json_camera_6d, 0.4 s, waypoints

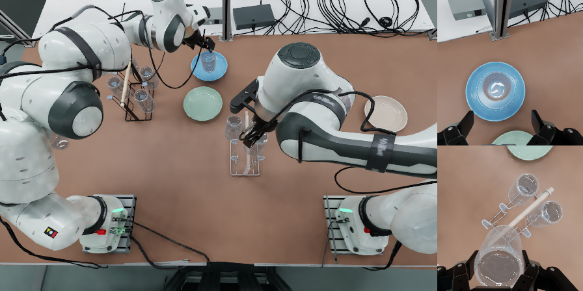R 127 -26 681, -5 37 93, 69 -66 30, 68. L -72 -437 926, 28 1 96, 91 30 -27, 89. Camera 936, -2 -32 -95
{"right": {"position": [0.127, -0.026, 0.681], "rotation": [-0.723, -0.653, 0.226, 0.689, -0.660, 0.300], "gripper": 0.068}, "left": {"position": [-0.072, -0.437, 0.926], "rotation": [0.290, -0.954, -0.079, 0.914, 0.300, -0.273], "gripper": 0.089}}

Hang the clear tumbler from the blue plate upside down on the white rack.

{"right": {"position": [0.160, 0.000, 0.685], "rotation": [-0.825, -0.527, 0.202, 0.565, -0.777, 0.278], "gripper": 0.029}, "left": {"position": [-0.070, -0.444, 0.980], "rotation": [0.399, -0.909, -0.123, 0.887, 0.416, -0.198], "gripper": 0.089}}
